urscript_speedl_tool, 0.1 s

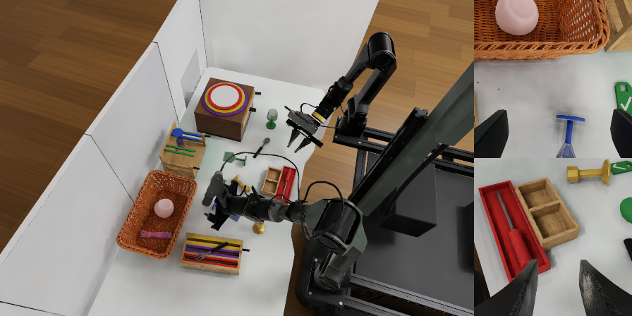R 214 1007 657, -58 58 -57, -73 -5 68, 29. L -78 970 413, -55 75 36, 38 -16 91, 78. Camera 1107, 0 85 52, 100 0 0

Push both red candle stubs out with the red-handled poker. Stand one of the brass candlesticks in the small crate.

speedl(in_tool([-0.031, -0.026, 0.057, 0.47, 0.02, -0.20]), a=5) # right
rq_move(183) # right
speedl(in_tool([-0.125, 0.046, -0.070, 0.05, 0.22, 0.01]), a=5) # left
rq_move(55) # left
